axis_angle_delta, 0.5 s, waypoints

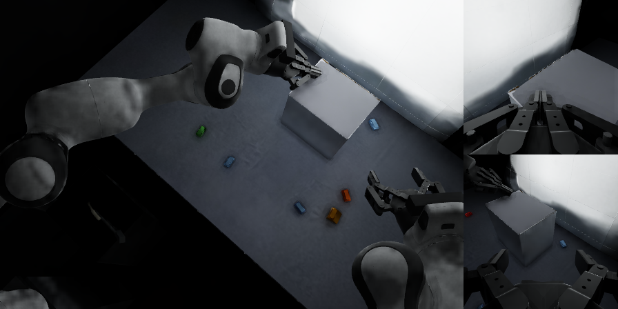R 796 -196 249, 60 60 -53, 71 -71 0, 85. L 914 91 193, 60 -60 -53, -71 -70 0, 1. Camera 420 -74 998, 23 21 -95, 66 -75 0

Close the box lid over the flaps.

right position: 0.0 -0.1 -0.1; rotation: -0.50 0.70 -0.51 0.1; gripper: 8.5
left position: -0.9 0.4 1.6; rotation: -0.47 0.53 -0.70 0.2; gripper: 0.0
